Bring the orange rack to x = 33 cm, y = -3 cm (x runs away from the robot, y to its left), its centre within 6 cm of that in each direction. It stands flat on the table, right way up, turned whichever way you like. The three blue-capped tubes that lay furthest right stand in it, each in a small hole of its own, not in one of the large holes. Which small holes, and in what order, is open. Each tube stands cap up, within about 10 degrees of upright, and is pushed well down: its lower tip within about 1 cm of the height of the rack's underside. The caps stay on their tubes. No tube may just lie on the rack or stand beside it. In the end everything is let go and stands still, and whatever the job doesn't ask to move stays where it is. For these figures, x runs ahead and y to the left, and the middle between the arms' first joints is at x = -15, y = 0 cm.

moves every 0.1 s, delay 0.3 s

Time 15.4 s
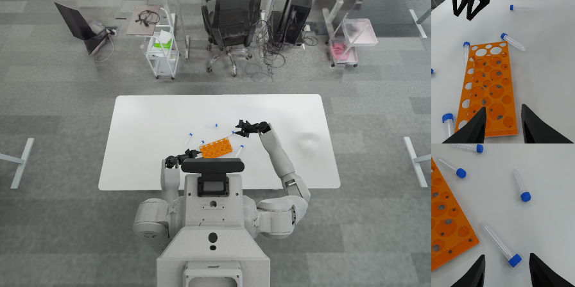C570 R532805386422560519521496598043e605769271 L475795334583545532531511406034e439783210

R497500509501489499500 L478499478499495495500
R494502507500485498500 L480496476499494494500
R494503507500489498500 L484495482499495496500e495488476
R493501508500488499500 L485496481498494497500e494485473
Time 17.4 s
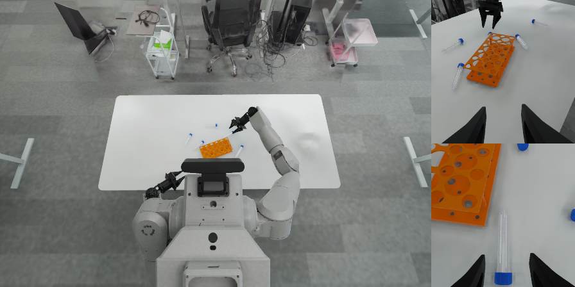C570 R527819389434567466454499589043e593758306 L450785305573536559563500422034e443758170

R498505501e504493505 L497499497
R500499502
R502495504
R501497503
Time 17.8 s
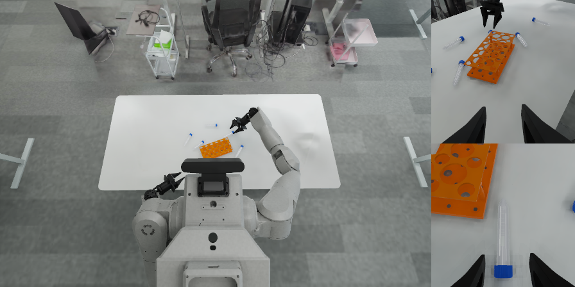C570 R527823388434567466454500589043e593757307 L448785303572537559564500423034e443756168

hold
hold
hold
hold
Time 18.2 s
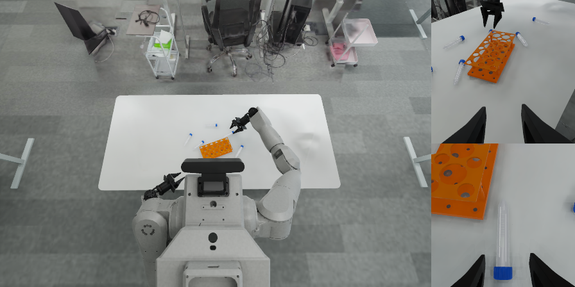C570 R527822389434567467454499589043e593756307 L448785303572537559564500423034e443756168

R502506500
R504511500
R504512499
R501509498
R498508498
R497509498e500497503
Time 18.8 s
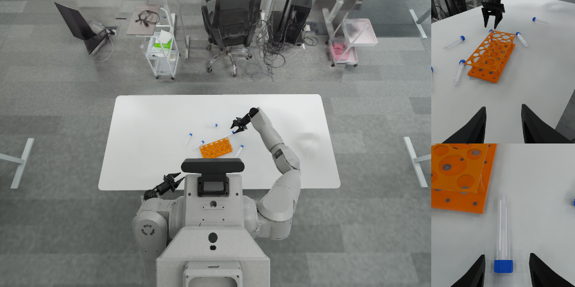C570 R530824390433567468455499589043e593756307 L448785303572537559564500423034e443756168

R498511498e501496504
R501508500
R502503504
R500501503
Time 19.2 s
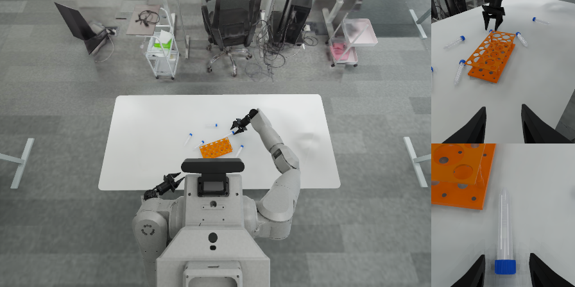C570 R528829388434567466454499589043e593756308 L448785303572537559564500423034e443756168

hold
hold
R497500499
R498500499
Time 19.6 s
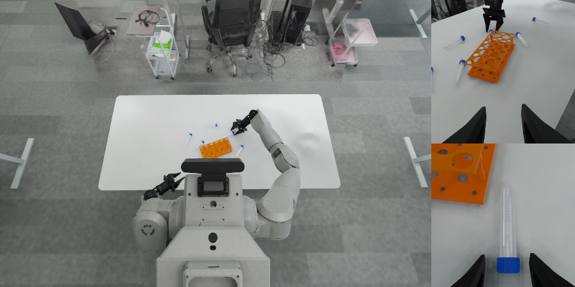C570 R530830389434567467455499589043e592756309 L448785303572537559564500423034e443756168

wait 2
R499500500500501499470
R499500500500501499470
R500500499500500500483
R502500500500500500493
R501490501500500500493
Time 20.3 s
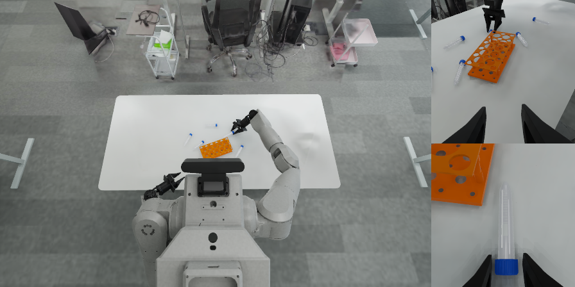C570 R529829390433567468455498589021e592756309 L448785303572537559564500423034e443756168

R500480503500500500493
R495470502504498500490
R493464501508496501490e522486499
R488464496513493501490e526486495
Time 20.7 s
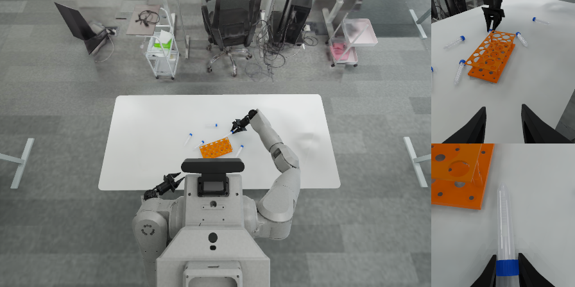C570 R528827389434567467454499589021e594755308 L448785303572537559564500423034e443756168

R487467492516491500490
R484472487517491499490
R482476483516491498490
R482480480516491497490
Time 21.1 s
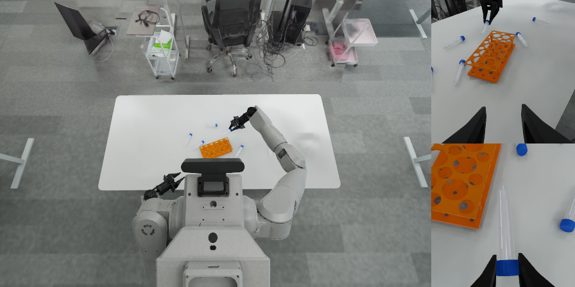C570 R522813389435571473447484583021e601751307 L448785303572537559564500423034e443756168

R482482479517491496490
R482483478517492496490
R482484479516492496490
R483486479516492495490
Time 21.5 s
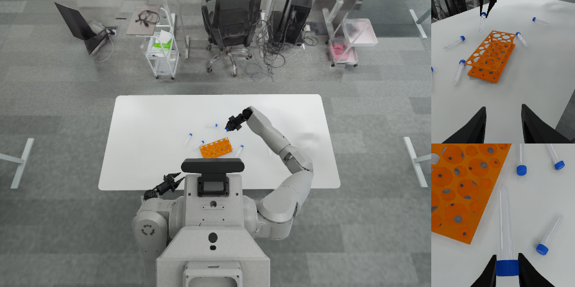C570 R514803383441579484436467570021e608749303 L448785303572537559564500423034e443756168

R482487479516492494490
R482487478516492494490
R483487479516492493490
R484488480516493493490
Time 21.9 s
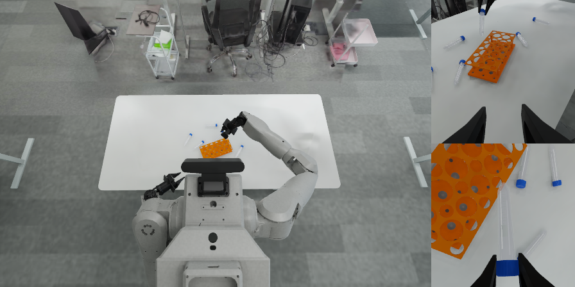C570 R507797375449586497426458553021e612748300 L448785303572537559564500423034e443756168

R483488480515493493490e499503497
R483488481515492493490
R483489480515492492490
R482491478515491492490
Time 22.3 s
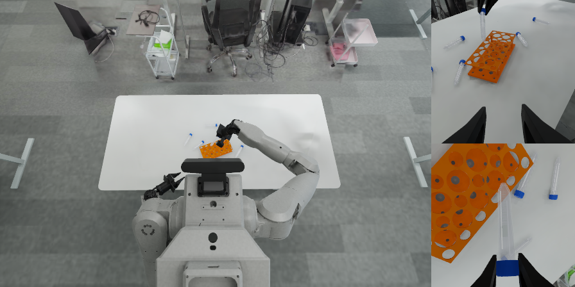C570 R500793367458590512417456534021e613748299 L448785303572537559564500423034e443756168

R481490479515491492490
R482488483515492492490
R482489483515492491490
R482490482514491491490
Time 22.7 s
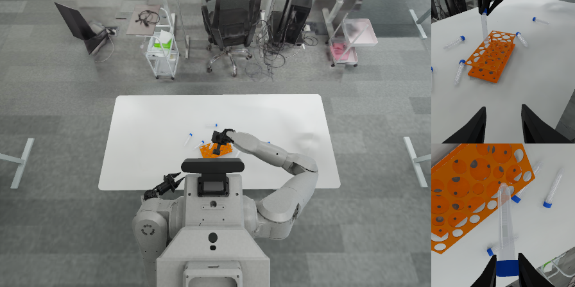C570 R495791359467590527409462515021e611749300 L448785303572537559564500423034e443756168

R482491481514491492490
R483491483514491491490
R484492483513491490490
R483492482513490491490
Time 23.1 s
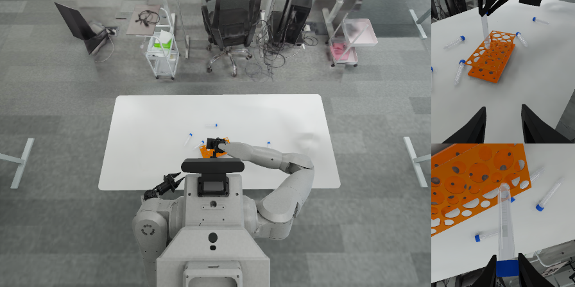C570 R489788353475587543403474497021e607750303 L448785303572537559564500423034e443756168

R483492482514490491490
R484498481511492492490
R484502482507493494490
R486502485505495496490
